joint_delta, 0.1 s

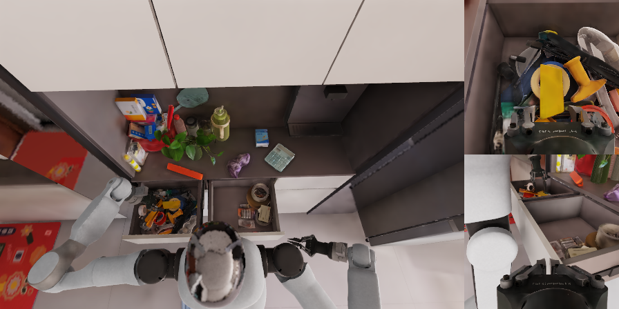R joints -158 57 97 120 48 21 -84, 90 -308 246, 31 83 -47, 94 -35 0, 7. L joints 153 -7 -101 -112 -23 13 70, 311 329 155, 2 -43 -90, -100 -3 -1, 56. Camera -25 -36 1327, 48 -2 -88, -4 -100 0

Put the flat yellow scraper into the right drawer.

R500500500500500500500499 L508506511498500500482499
